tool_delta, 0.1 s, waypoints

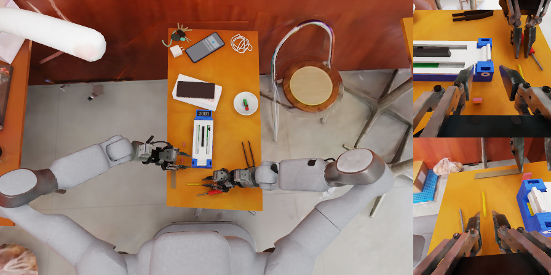R -14 1360 169, -77 64 0, -1 0 100, 18. L -71 1323 247, 81 59 -3, -4 0 -100, 39. Camera 1391, 0 97 25, 100 0 0

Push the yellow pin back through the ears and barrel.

R497498515500499501499 L494499516500500500501
